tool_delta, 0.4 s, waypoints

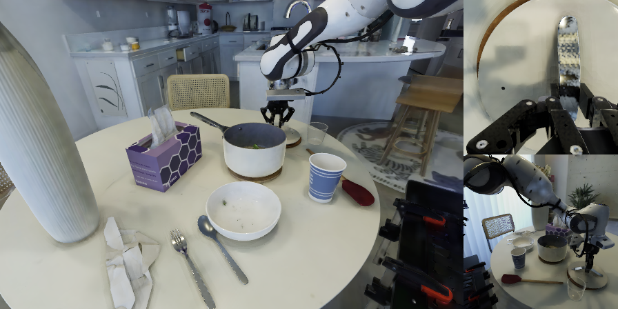R 176 392 891, 0 100 -1, -100 0 1, 22. Camera 435, -1 50 87, 100 2 0

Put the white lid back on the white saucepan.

R512505356500499500478
